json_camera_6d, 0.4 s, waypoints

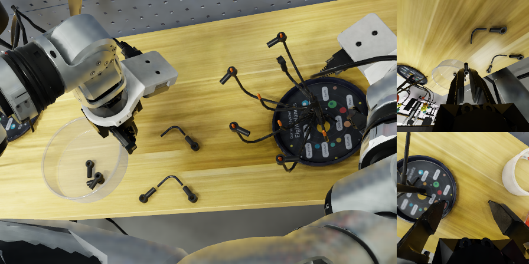R 231 -44 729, 13 -4 99, 82 -56 -13, 82. L -95 4 786, 10 42 90, 64 67 -38, 9. Camera 697, -33 -40 -85
{"right": {"position": [0.231, -0.044, 0.729], "rotation": [-0.563, -0.825, 0.044, 0.816, -0.563, -0.131], "gripper": 0.082}, "left": {"position": [-0.095, 0.004, 0.786], "rotation": [0.765, -0.613, 0.199, 0.637, 0.672, -0.378], "gripper": 0.009}}

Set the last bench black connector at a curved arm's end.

{"right": {"position": [0.232, -0.041, 0.729], "rotation": [-0.555, -0.830, 0.060, 0.819, -0.558, -0.136], "gripper": 0.082}, "left": {"position": [-0.085, 0.007, 0.800], "rotation": [0.784, -0.593, 0.186, 0.617, 0.707, -0.346], "gripper": 0.002}}
